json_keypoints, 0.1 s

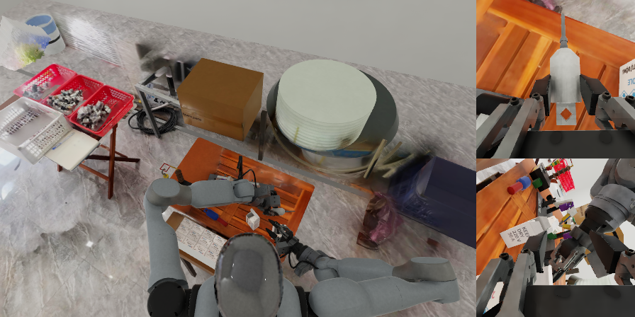R 361 -92 155, 69 70 -17, 39 -16 91, 54. L 474 -144 52, 5 -58 -81, -100 -3 -4, 34. Camera -110 4 1338, 57 3 -82, 3 -100 -2
{"right": {"points": [278.3, -176.2, 175.6, 346.4, -85.7, 121.4, 375.2, -97.4, 188.4]}, "left": {"points": [467.4, -74.4, 149.2, 446.8, -144.7, 50.5, 500.5, -143.1, 52.7]}}

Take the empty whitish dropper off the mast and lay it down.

{"right": {"points": [278.3, -176.0, 175.8, 346.5, -85.6, 121.4, 375.4, -97.3, 188.8]}, "left": {"points": [467.2, -77.5, 141.5, 461.5, -147.3, 43.5, 481.5, -146.7, 43.9]}}
